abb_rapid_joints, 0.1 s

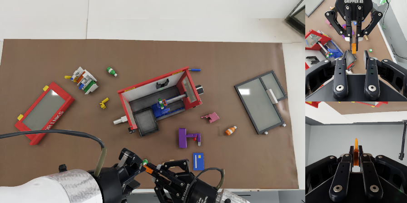R joints 36 -39 13 -142 72 159 103, 340 16 431, 39 83 -40, -92 38 -10, 11. L joints -57 -18 13 -94 -15 91 71, 339 47 491, -5 -41 -91, -92 37 -11, 34. Camera 451 20 890, 14 -2 -99, 0 -100 2
T_ROB_R: MoveAbsJ [35.8,-38.6,12.7,-142.2,72.3,158.5,102.7], vmax, fine, tool0;
T_ROB_R: g_MoveTo 10.8;
T_ROB_L: MoveAbsJ [-57.3,-18.2,13.4,-94.3,-15.5,91.0,70.8], vmax, fine, tool0;
T_ROB_L: g_MoveTo 34.0;

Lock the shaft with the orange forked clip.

T_ROB_R: MoveAbsJ [36.0,-39.2,12.6,-143.0,72.8,158.7,101.8], vmax, fine, tool0;
T_ROB_R: g_MoveTo 0.2;
T_ROB_L: MoveAbsJ [-57.4,-17.6,13.8,-93.5,-15.8,90.6,71.4], vmax, fine, tool0;
T_ROB_L: g_MoveTo 33.9;
